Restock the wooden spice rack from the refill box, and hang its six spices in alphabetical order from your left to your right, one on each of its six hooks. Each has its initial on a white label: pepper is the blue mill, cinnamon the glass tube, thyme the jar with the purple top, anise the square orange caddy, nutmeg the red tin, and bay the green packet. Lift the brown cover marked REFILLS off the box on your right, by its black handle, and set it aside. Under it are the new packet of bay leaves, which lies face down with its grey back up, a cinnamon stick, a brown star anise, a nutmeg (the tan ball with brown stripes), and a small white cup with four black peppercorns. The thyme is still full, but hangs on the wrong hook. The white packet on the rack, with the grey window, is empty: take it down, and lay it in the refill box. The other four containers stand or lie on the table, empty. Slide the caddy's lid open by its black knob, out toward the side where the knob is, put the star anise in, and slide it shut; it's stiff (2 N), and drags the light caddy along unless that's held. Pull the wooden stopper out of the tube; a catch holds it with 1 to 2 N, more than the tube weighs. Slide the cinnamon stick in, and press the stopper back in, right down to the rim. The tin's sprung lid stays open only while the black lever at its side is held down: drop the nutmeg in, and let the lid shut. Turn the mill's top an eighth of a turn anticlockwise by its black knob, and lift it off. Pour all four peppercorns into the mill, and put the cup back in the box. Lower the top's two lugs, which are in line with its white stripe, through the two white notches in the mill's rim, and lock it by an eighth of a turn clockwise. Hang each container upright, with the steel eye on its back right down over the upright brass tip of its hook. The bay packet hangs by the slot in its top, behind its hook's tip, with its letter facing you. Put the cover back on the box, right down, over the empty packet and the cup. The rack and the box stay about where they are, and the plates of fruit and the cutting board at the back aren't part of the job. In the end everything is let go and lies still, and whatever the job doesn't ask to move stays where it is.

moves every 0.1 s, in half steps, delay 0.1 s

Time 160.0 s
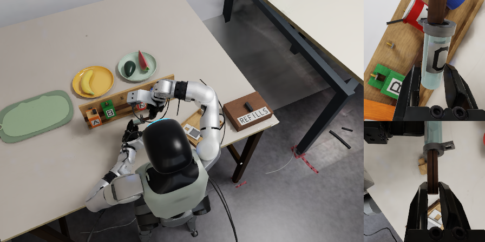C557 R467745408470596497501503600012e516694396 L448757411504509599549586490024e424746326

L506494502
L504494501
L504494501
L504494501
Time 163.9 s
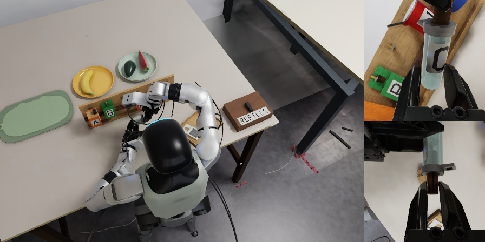C557 R462749408471596497501503600013e511696396 L448756412505509600550586490024e424746326

R500500500500502500508
hold
hold
hold
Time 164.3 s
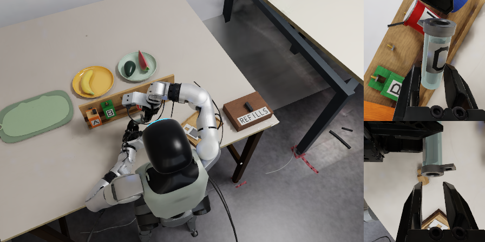C557 R462749408471596498502503600023e511696396 L448756412505509600550586490024e424746326

R504482500
R511464500
R520478499499492513500
R525502497497486523500
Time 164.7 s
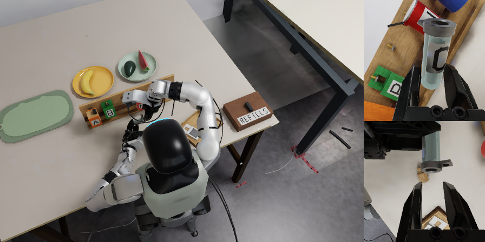C557 R463746409470595498502503600023e514695396 L448756412505509600550586490024e424746326

R526542493498478538509
R522566489499470549509
R518576488499466556510
R512570487502464559506
